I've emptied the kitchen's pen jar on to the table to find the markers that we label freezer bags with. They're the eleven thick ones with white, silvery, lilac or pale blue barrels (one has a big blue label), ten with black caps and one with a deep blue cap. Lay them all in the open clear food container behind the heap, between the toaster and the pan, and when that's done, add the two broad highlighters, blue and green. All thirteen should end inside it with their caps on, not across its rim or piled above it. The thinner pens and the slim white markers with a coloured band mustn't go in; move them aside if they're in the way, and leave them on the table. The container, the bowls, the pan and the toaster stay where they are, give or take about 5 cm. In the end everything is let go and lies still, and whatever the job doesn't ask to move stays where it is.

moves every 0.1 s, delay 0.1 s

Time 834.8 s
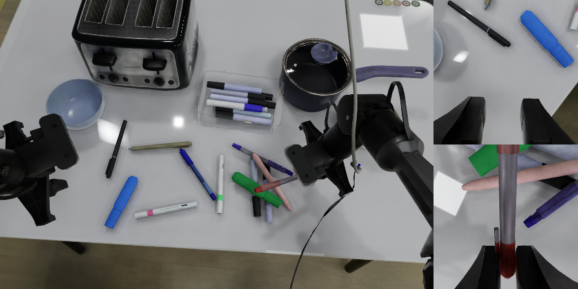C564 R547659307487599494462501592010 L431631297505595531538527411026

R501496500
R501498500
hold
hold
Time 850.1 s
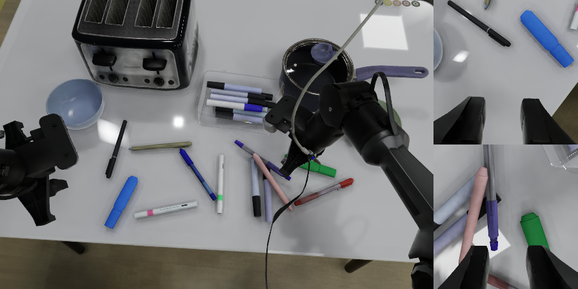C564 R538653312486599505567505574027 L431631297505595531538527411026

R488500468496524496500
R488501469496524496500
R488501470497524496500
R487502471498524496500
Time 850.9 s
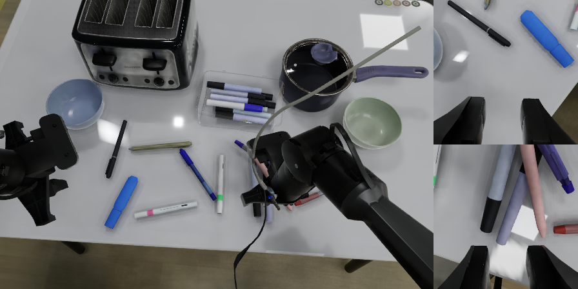C564 R528654290494600500596506527027 L431631297505595531538527411026

R493504482501513496500
R494506484501511496500
R494507484501511496500
R494507486501509497500
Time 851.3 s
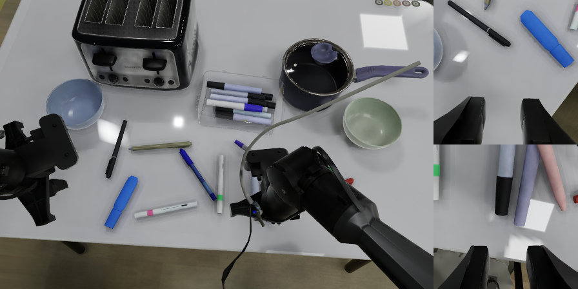C564 R524655283496600500599504510027 L431631297504595531538527411026

R496505490501506497500
R499506494501504497500
R500508497501502497500
R501510499501501497500
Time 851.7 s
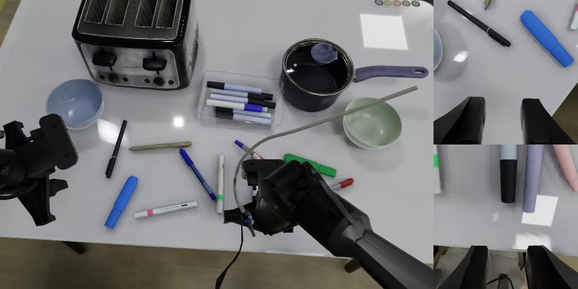C564 R522656279497600499600503501027 L431631297504595531538527411026

R501510499501500497500
R501511499501500497500
R501511499501500496500
R502509499501500496500
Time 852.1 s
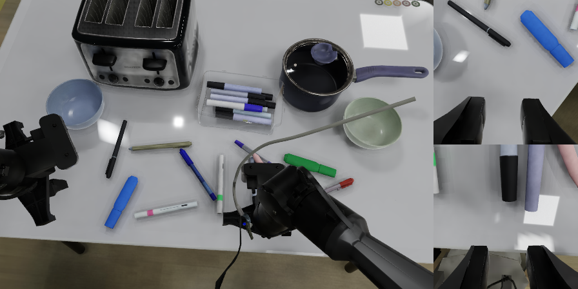C564 R521658278496600500600504499027 L431631297504595531538527411026

R502507500500499496500
R503506501500499496500
R503506501500498497500
R503506501500498497500
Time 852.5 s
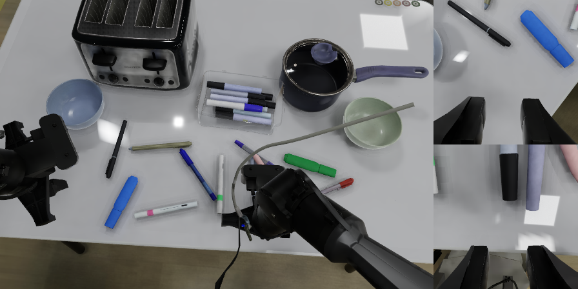C564 R521659278497600500600503498027 L431631297504595531538527411026

R503506501500498496500
R502505501500499497500
R501503501
hold
hold
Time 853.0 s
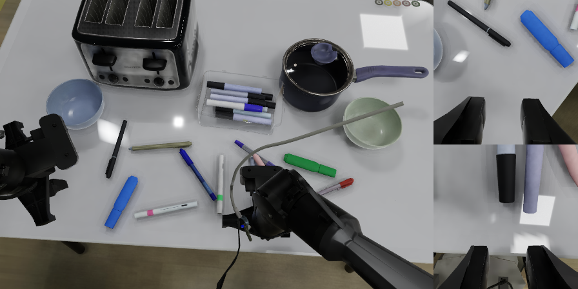C564 R522660278499600500600501500027 L431631297504595531538527411026

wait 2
R499514502
R499529503501499500500
R499527502
R500525501
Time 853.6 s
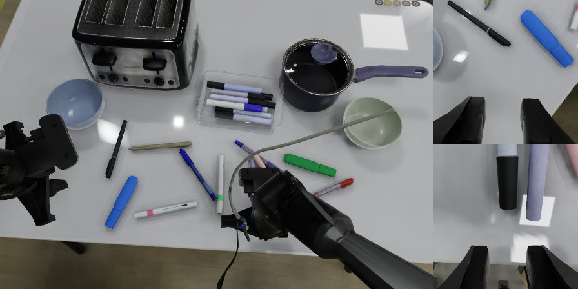C564 R522665279500600500600500500027 L431631297504595531538527411026

R500522501
R500518500
R500514500
R500508501
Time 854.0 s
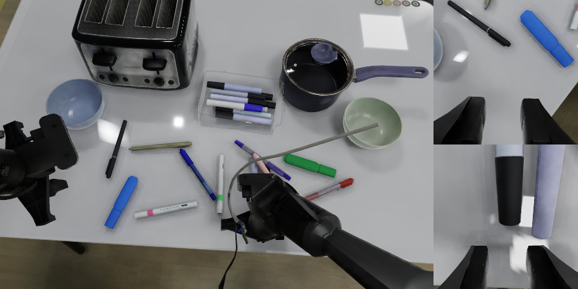C564 R522672279500600501600500500027 L431631297504595531538527411026

R501504502
R501502509
R500502516
R500501523
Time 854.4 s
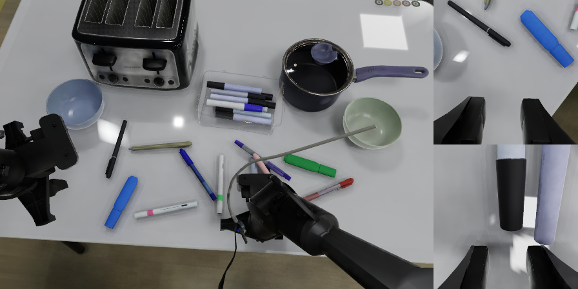C564 R521673280500600501600500500027 L431631297504595531538527411026

R501502525
R502502526
R502502526
R500500500
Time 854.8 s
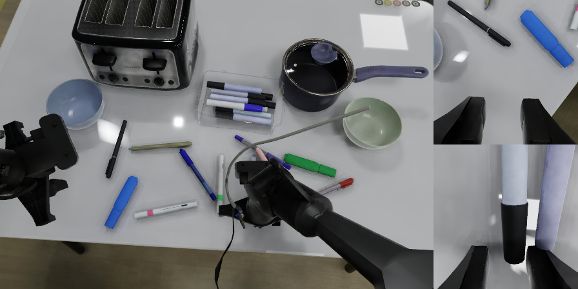C564 R521673286500600501600500500027 L431631297504595531538527411026

R500500500
R501501497
R502501497
R502501497
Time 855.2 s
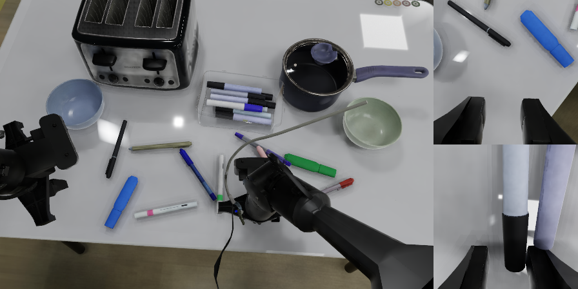C564 R520673288500600501600500500027 L431631297504595531538527411026

R502501497
R502501497
R502501497
R502501497
R502501498
R502501498
R501500498
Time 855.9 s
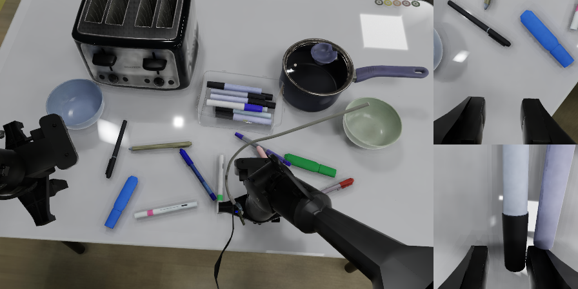C564 R520673288499600502600501501027 L431631297504595531538527411026

R501501497
R501501497
R501500498
R502500500
R502499501
R502499504
R503499506
R503499507
R503499507
R502499507500501500473
R501499506500501500473
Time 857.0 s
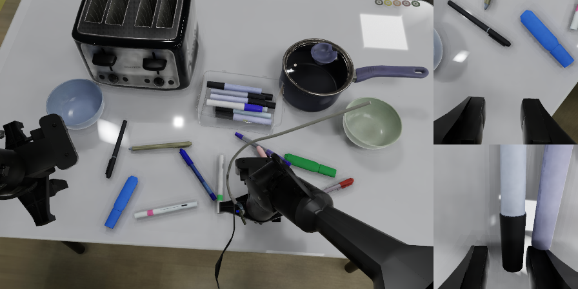C564 R521673288499600501600501501020 L431631297504595531538527411026

R499498506500501500487
R499498506500500500488
R498499506501500500488
R499491502
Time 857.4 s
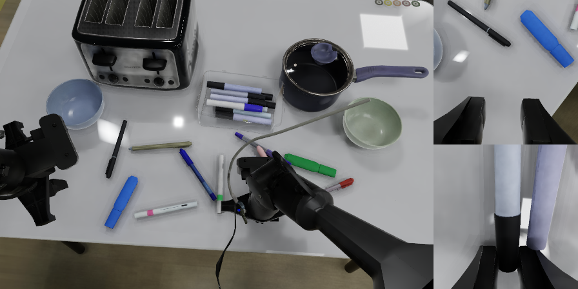C564 R522673288500600500600500500013 L431631297504595531538527411026

R499483498
R500479488
R500476479
R500464480
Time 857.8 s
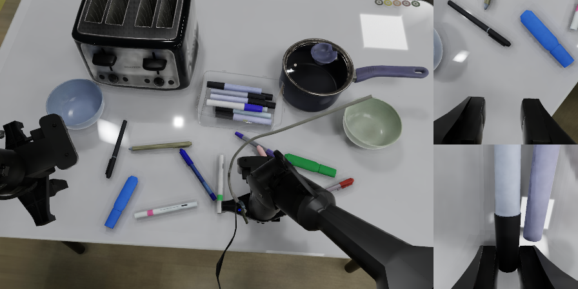C564 R522670286500600500600500500013 L431631297504595531538527411026

R501454484
R502444491502500501490
R500437496503500502490
R499454497
